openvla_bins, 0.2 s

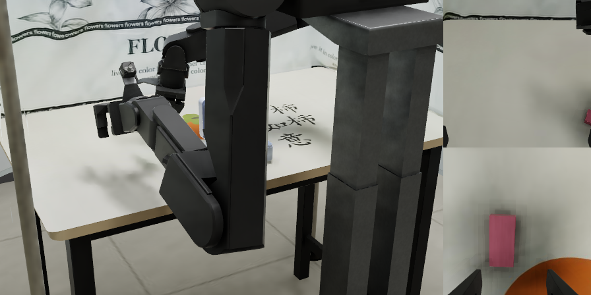R -127 -62 1511, -15 90 40, -5 -41 91, 45. L -211 -64 1376, -46 0 89, 87 -18 45, 99. Camera 601, 0 -91 -41

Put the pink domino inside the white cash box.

124 130 127 128 131 130 118 128 128 128 127 128 128 252
